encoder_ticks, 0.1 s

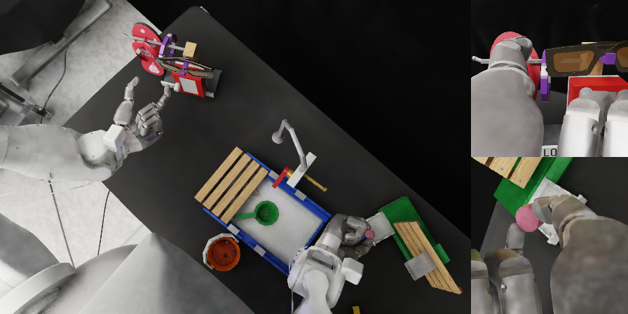R joints 21 -32 49 97 110 22 25, 486 -220 101, 67 -69 -28, -69 -72 11, 19, tips -40 -86 193, -37 -112 194, -19 -80 96, 0 -82 92, 20 -87 81. L joints 15 -84 27 110 82 41 19, 378 413 196, 84 31 44, 54 -56 -63, 69, tips -52 62 200, -51 143 200, -17 78 100, 1 80 93, 21 83 84. Camera 261 25 998, 15 14 -98, 68 -73 0
2284,1687,2608,3149,3300,2299,2333,19,-40,-86,193,-37,-112,194,-19,-80,96,0,-82,92,20,-87,81,2216,1096,2352,3297,2979,2509,2263,69,-52,62,200,-51,143,200,-17,78,100,1,80,93,21,83,84

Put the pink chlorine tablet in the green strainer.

2279,1678,2577,3161,3232,2330,2327,0,-40,-86,193,-37,-112,194,-19,-80,96,0,-82,92,20,-87,81,2216,1096,2352,3297,2979,2509,2263,71,-52,63,200,-51,143,200,-17,78,100,1,80,93,21,83,84
